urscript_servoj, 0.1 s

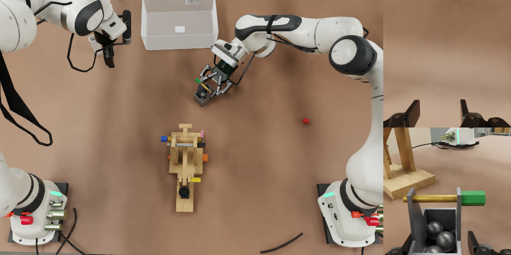R joints -2 71 40 -79 23 112 -126, 443 -57 29, -66 64 -40, 70 72 0, 68. L joints -57 8 29 -122 -2 125 59, 478 294 206, -6 9 -99, -99 -13 4, 54. Camera -239 -15 1154, 42 1 -91, 0 -100 -1
servoj([-0.0279, 1.2400, 0.6980, -1.3701, 0.4093, 1.9569, -2.1943]) # right
rq_move(59) # right
servoj([-0.9939, 0.1394, 0.5133, -2.1234, -0.0294, 2.1858, 1.0259]) # left
rq_move(100) # left

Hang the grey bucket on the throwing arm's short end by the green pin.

servoj([-0.0235, 1.2310, 0.6955, -1.3754, 0.4028, 1.9598, -2.1875]) # right
rq_move(57) # right
servoj([-0.9584, 0.2385, 0.4523, -2.0019, -0.1796, 2.1220, 1.3023]) # left
rq_move(102) # left
